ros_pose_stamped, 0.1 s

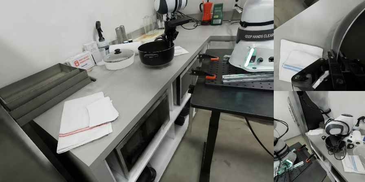R 421 -292 102, 2 2 -100, 64 77 3, 9. Camera 117 724 439, 46 -71 -54, -88 -44 -17
pose: {position: {x: 0.4208, y: -0.2916, z: 0.1017}, orientation: {x: 0.341, y: 0.940, z: 0.012, w: 0.006}}
gripper: {position: 0.0092}

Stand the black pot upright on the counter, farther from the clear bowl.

pose: {position: {x: 0.4199, y: -0.2894, z: 0.0936}, orientation: {x: 0.340, y: 0.940, z: 0.011, w: 0.003}}
gripper: {position: 0.0001}
